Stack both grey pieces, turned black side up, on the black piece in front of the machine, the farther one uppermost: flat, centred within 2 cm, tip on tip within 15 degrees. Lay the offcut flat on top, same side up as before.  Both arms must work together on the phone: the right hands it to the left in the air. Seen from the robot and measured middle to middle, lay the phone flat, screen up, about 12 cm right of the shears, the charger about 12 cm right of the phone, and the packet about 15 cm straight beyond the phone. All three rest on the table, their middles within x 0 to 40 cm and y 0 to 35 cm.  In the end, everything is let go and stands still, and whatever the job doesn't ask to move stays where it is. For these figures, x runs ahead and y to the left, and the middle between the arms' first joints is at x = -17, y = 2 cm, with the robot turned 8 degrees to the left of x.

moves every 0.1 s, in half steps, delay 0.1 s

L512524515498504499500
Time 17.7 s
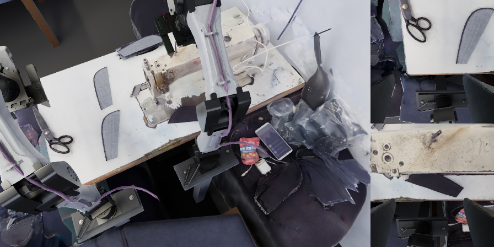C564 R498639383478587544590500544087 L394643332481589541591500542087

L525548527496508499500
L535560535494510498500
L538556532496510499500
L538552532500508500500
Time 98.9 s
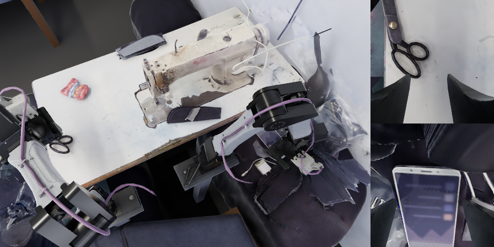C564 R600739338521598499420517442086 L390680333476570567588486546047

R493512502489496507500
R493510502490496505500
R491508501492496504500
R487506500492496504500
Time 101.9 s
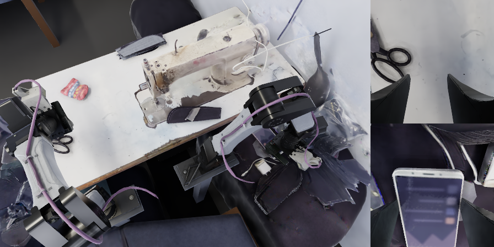C564 R594731339511599493423504437078 L400679340488570570595487529047

R492394531510462489490 L557484543499532508500
R490416528511464491490 L549488531500526506500
R485422533513460492490 L554490529500526506540
R475420536515454494490 L563488532500530506540
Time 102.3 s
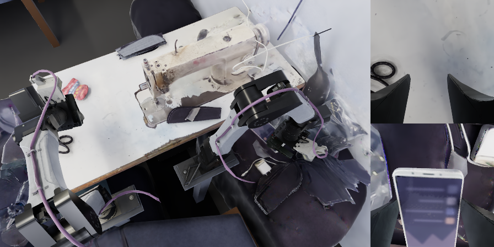C564 R589721341511599495433503425078 L409678346497570572598490514065

R482430534513462494490 L551490525500526506522
R482430540515460492490 L554488522502526507500
R470428545513458494490 L564490524502530507500
R476436540513464494490 L554488520500526506500
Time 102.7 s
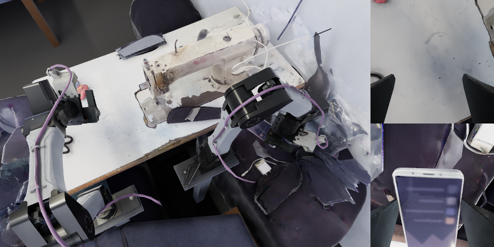C564 R581714345507600497449501414078 L420677350507570571600492498086

R475434544515464492490 L555488519502526507500
R465436547515462494490 L562488517502528507500
R466440544512464496490 L559490513500526506500
R463442547513464494490 L557488513502526507500
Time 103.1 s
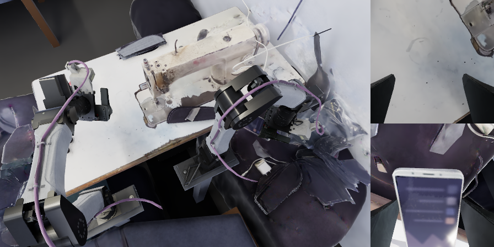C564 R574708350504600500466501406078 L430676353516569570598494483086

R454442548513464494490 L562490510502526507500
R453444545515466494490 L561492508501526504500
R448446542515466494490 L561490506501526504500
R440450539514464496490 L566490503502528507500
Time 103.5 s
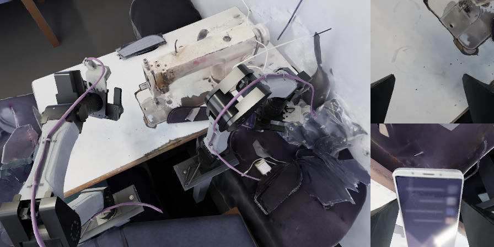C564 R565703355503600501483501401078 L440675354524569568595496470086

R439454536514466496490 L565490501502528507500
R432460534516466497490 L566490497502528507500
R423464529513464498490 L567490495503528505500
R423470523512466502490 L563490494503526505500
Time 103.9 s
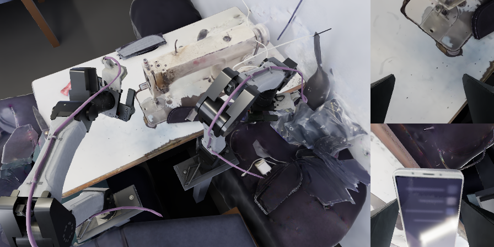C564 R555697360505600504503504400078 L451674354534569564589498455086

R419476515509466505490 L566490493503526505500
R413480513508464507490 L572490488503528505500
R420482511508468507490 L563492488503526505500
R419480509508468507490 L565492484503526505500
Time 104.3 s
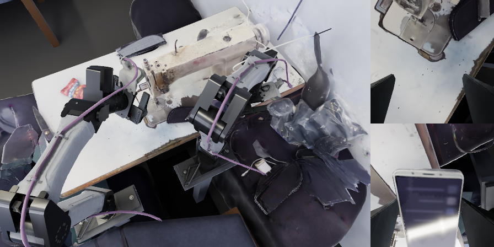C564 R543695363503600505523504403078 L463673352542568559582500442086

R414480505506466508490 L570490481504530506500
R423482502506470508490 L563490483503526505500
R423480497506472508490 L560490478503526505500
R420476494505472510490 L563492475504526506500
